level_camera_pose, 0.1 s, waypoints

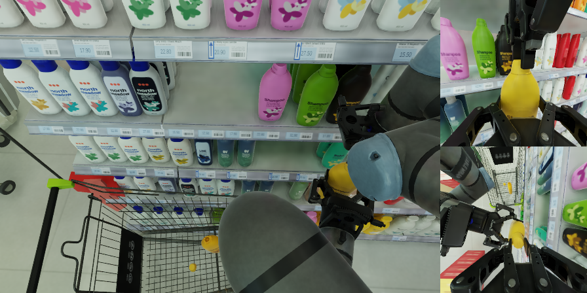R 300 569 293, -1 100 0, 1 0 100, 31. L 301 655 299, 37 17 91, 93 -2 -37, 79. Camera 656, -2 86 52, 100 2 0
R575642323499600500501500600031 L575664325537517591593498463079

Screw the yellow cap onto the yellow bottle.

R575643323499600500538500593000 L575663325537517591593497463039
